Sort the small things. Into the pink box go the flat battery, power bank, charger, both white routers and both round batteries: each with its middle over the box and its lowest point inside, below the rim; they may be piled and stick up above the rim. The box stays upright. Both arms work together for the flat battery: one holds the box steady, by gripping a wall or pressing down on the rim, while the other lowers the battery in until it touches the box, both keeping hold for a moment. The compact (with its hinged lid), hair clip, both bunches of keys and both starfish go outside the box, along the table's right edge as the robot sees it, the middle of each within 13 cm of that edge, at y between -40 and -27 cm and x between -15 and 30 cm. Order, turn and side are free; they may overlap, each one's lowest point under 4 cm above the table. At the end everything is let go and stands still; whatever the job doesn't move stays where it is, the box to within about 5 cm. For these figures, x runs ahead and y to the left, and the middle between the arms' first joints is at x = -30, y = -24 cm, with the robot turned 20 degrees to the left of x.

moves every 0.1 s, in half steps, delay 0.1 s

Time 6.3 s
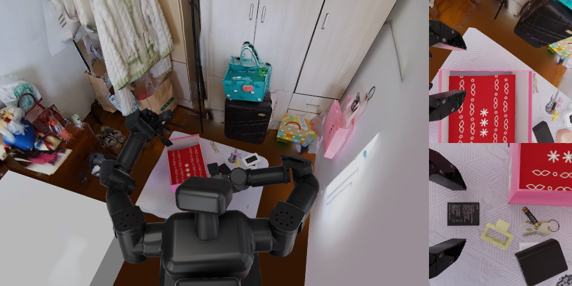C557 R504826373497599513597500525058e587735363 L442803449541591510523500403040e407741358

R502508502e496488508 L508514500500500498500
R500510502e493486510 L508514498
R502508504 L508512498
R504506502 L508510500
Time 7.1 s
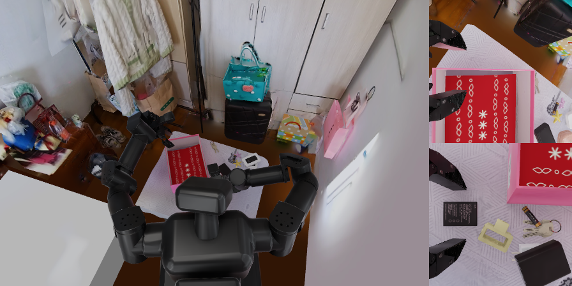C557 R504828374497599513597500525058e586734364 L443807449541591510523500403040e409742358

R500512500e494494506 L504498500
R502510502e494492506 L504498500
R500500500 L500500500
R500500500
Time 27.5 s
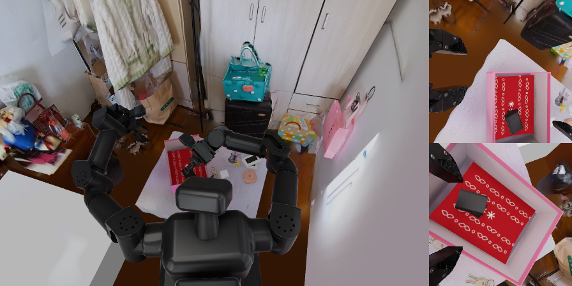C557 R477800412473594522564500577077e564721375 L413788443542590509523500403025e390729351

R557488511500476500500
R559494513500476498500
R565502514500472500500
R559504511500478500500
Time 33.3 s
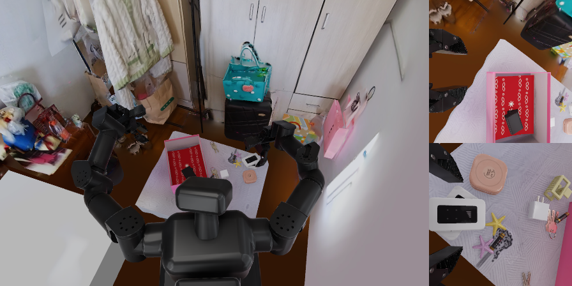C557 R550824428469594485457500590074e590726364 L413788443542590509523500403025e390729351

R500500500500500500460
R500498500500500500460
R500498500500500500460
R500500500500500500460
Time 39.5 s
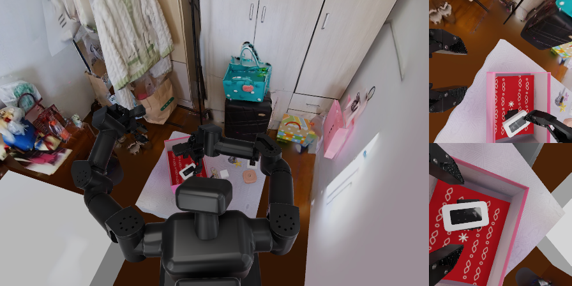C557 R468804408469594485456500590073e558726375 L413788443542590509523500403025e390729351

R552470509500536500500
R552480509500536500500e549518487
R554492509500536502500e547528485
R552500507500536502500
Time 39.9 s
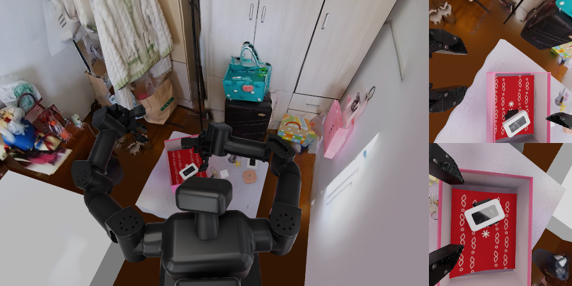C557 R480800411467594495483499598073e568727373 L413788443542590509523500403025e390729351

R554504507498538502500
R550506507498538502500
R552508509500538500500
R550506509500536502500
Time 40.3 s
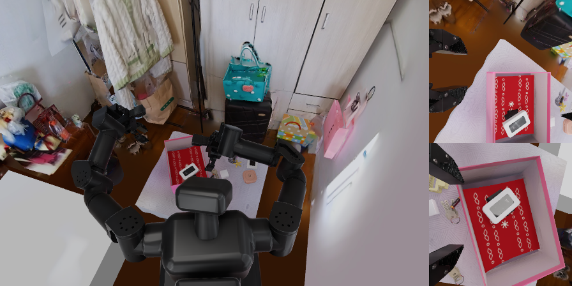C557 R491801414467594505511499599073e574733369 L413788443542590509523500403025e390729351

R548506509498538502500
R550508509498538502500
R546508507498538502500
R548508509500538502500
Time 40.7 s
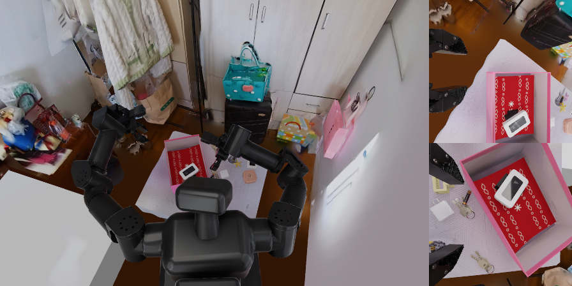C557 R500803414468594511535501593073e578740365 L413788443542590509523500403025e390729351

R561502522502544500500
R567502526502546500500e533496486
R563506522500544500500
R561510520498542500500
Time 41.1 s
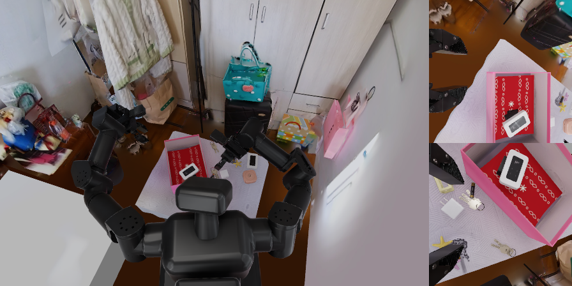C557 R512803419474594522562498579073e584740363 L413788443542590509523500403025e390729351

R553510511498540502500
R553512511498540500500e543492480
R555512511498540500500e551476481
R561514514500538496500
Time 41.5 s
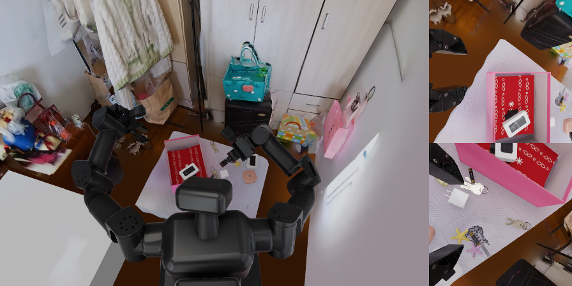C557 R523805421480594528582500558073e589742358 L413788443542590509523500403025e390729351

R558514509500536498500
R554514507498538500500
R558512509500538500500
R557510511500538500500
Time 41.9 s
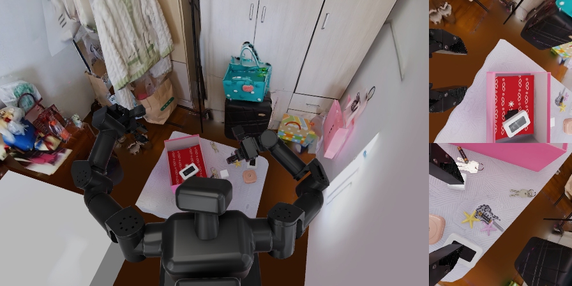C557 R534807424489594533594499533073e596742353 L413788443542590509523500403025e390729351

R558510509498538502500
R557510511500538502500
R558514509500536500500
R548518505500530500500
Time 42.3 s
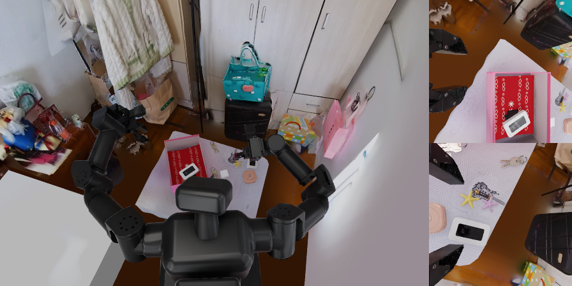C557 R546809427498594534600500506073e601743348 L413788443542590509523500403025e390729351

R538516504500524500500
R520508501498512500500
R510512501498508500500
R510520503500512500500
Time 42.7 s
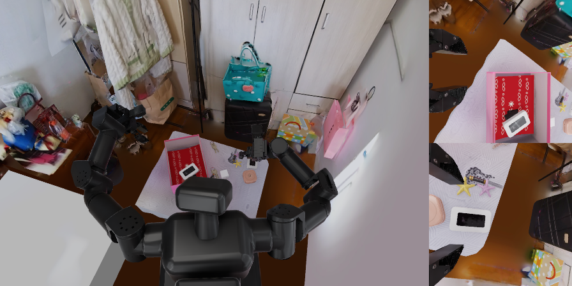C557 R551812427502594534600500495073e602744346 L413788443542590509523500403025e390729351

R510522501500512500500e504498496
R508518498500510500500e504496498
R506514500500506500500
R504512500500506500500
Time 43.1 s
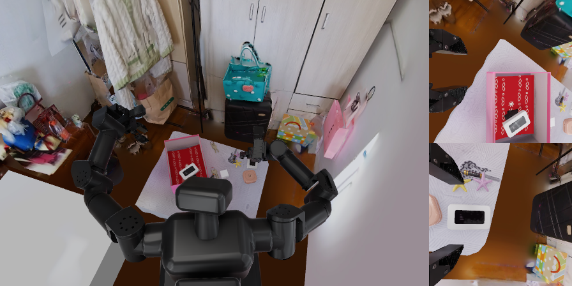C557 R553815428504594534599500488073e602745345 L413788443542590509523500403025e390729351

R506514498498508500500
R506516498498506500500
R504512498500504500500
R502508498
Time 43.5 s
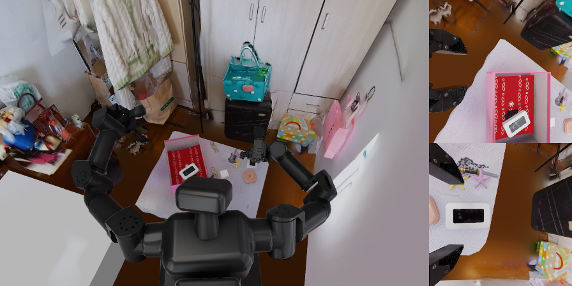C557 R554817428505594534599500483073e602745345 L413788443542590509523500403025e390729351

R500504498
hold
hold
R504516504510500497500
R506526506518500495500
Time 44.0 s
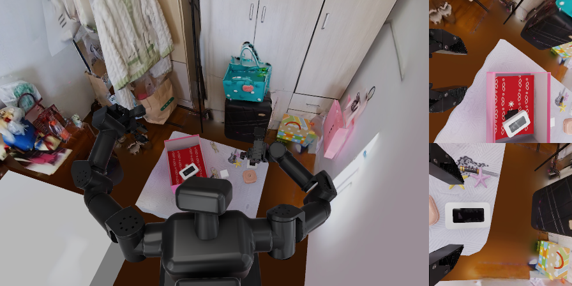C557 R555818429507592538599500483073e603746344 L413788443542590509523500403025e390729351

R500524496510500499500
R500520498506498500500
R504516508506498498500
R504518504504500498500
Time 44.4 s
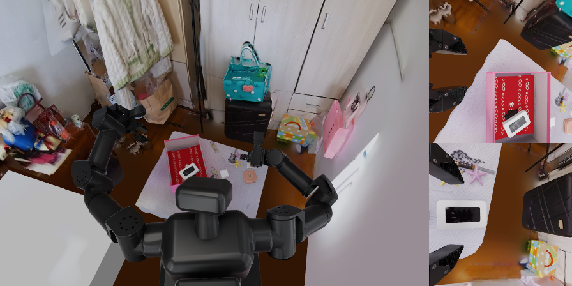C557 R555822430507589544599500484073e603748341 L413788443542590509523500403025e390729351

R500516504504500498500
R500510500
R500510500
R500512504
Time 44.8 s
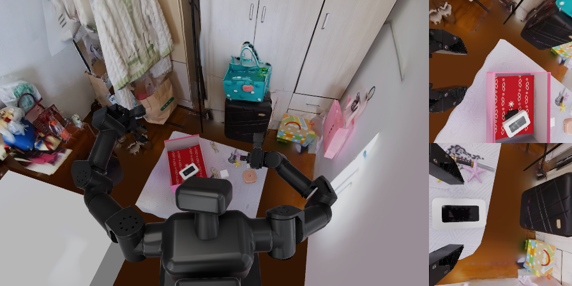C557 R555824431508588546599499484073e603749340 L413788443542590509523500403025e390729351

R500514504
R502512504
R502506504
hold
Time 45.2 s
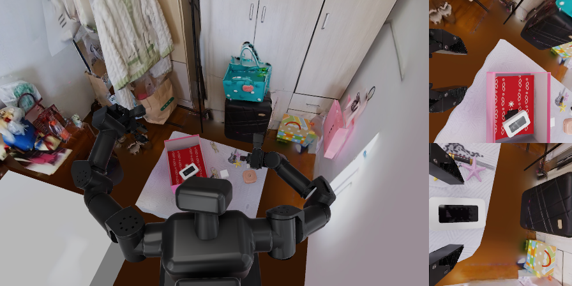C557 R555827432508589546599499484073e602750341 L413788443542590509523500403025e390729351

hold
hold
hold
R500500500500500500460
R500500500500500500460
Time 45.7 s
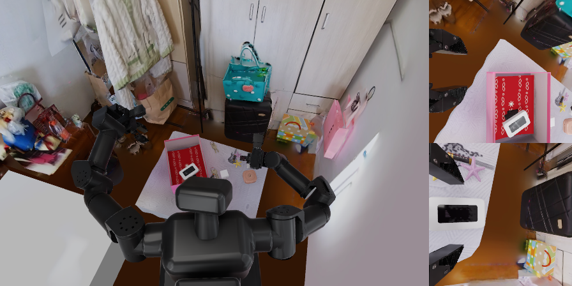C557 R555827432508589546599499484069e602750341 L413788443542590509523500403025e390729351

R500500500500500500460
R500500498500500500460
R500500498500500500460
R500500500500500500460
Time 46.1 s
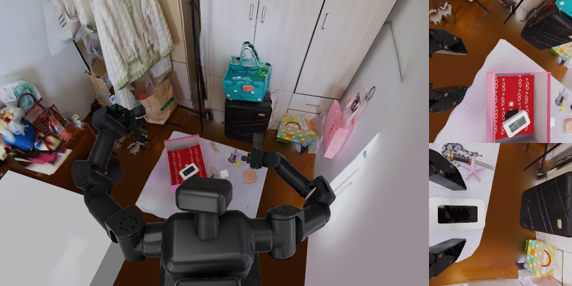C557 R555827432508589546599499484058e602749341 L413788443542590509523500403025e390729351

hold
R500478502
R500456502502500502490
R482428505504496502490
R468412504504492500490
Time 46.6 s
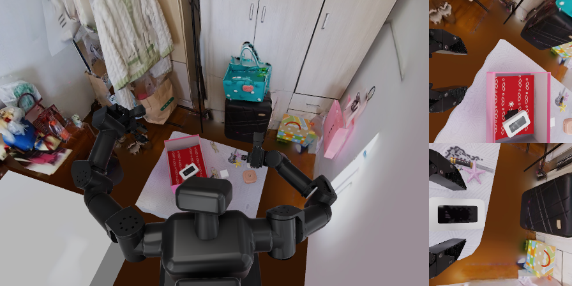C557 R555820431508589545599499484058e603748342 L413788443542590509523500403025e390729351

R444428503504490502490
R436452502504490502490
R428466496502490500490
R452476497502494500490
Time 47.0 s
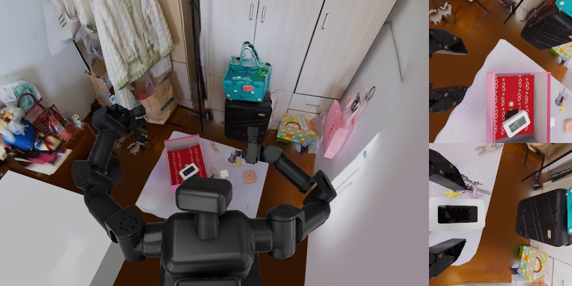C557 R543809431505588547600500491058e601747345 L413788443542590509523500403025e390729351

R450482497502492502490
R442482495500492500490
R424478494500490500490
R450484497502492500490
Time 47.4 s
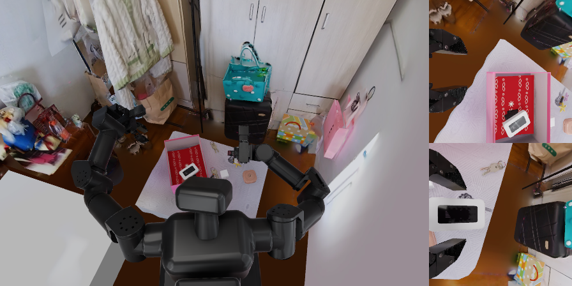C557 R531805430502588548600500496058e595749349 L413788443542590509523500403025e390729351

R452484497502492500490
R442482497502492500490
R424478496502488502490
R452486497500492500490e483484523
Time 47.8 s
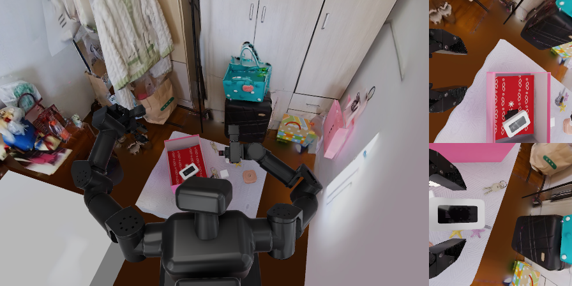C557 R519802429498587549600501503058e590749353 L413788443542590509523500403025e390729351

R454486497502494500490e483482525
R444482497502492498490
R428480494502488500490
R452484497502492500490
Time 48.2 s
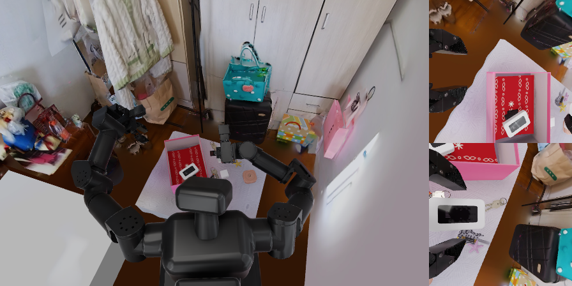C557 R507799428495587549600501510058e584747358 L413788443542590509523500403025e390729351

R456486497502494500490
R442484499502492500490e468478528
R426482496502488500490e462472534
R456486499502492498490
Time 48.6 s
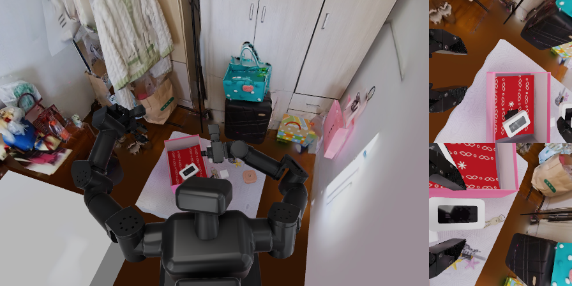C557 R495796427492586550599500515058e577746363 L413788443542590509523500403025e390729351

R452492499500492500490
R440494501500492500490
R424492498502490500490
R454496499502494500490e473476520
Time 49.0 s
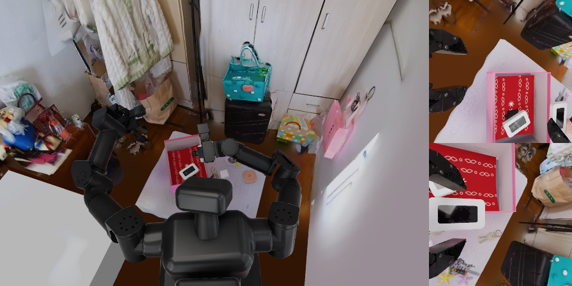C557 R483795427489586550598500522058e569743367 L413788443542590509523500403025e390729351

R456506503500492500490e473474518
R445514511502492498490
R430518506502490500490
R456514503500494500490
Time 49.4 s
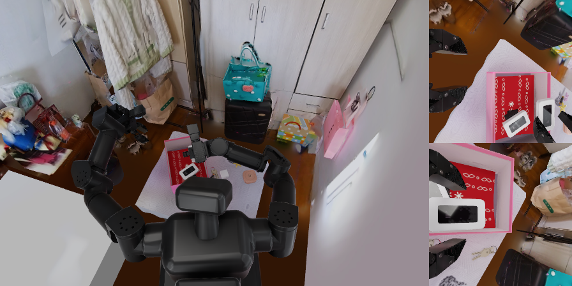C557 R471797427485586550596501528058e561741370 L413788443542590509523500403025e390729351

R469526510500494500490
R463542516502492500490e466488506
R455554513502492498490e456490505
R475534513
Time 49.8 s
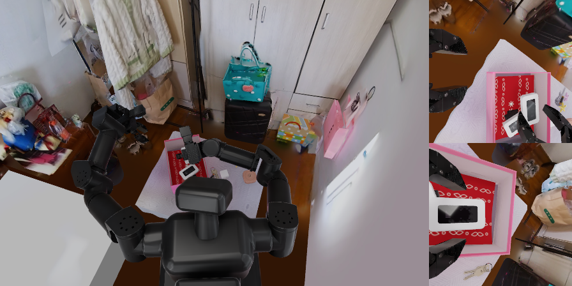C557 R463805429482585549594501533058e553740371 L413788443542590509523500403025e390729351

R487538513500496500490
R489546519500496500490
R491548516500496498490
R491540510
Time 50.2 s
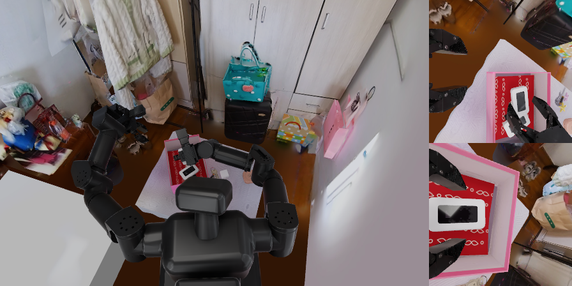C557 R459813432480585549593501537058e548740370 L413788443542590509523500403025e390729351

R500524506
R500518504500498500490
R498518506
R498520506
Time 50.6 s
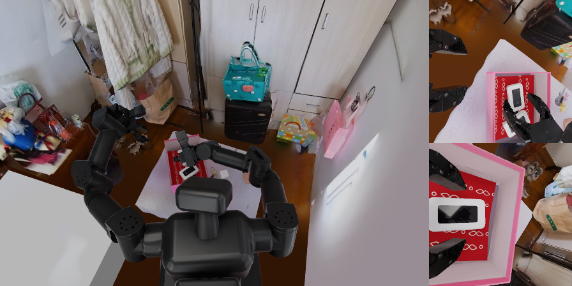C557 R459817433480585549593500538058e546741370 L413788443542590509523500403025e390729351

R498518504
R500514504
R500512504
R498512504
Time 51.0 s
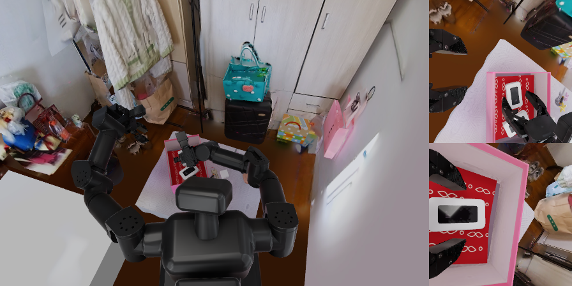C557 R459820434480585549593500538058e544741369 L413788443542590509523500403025e390729351

R498512504
R498510502
R500504500
hold
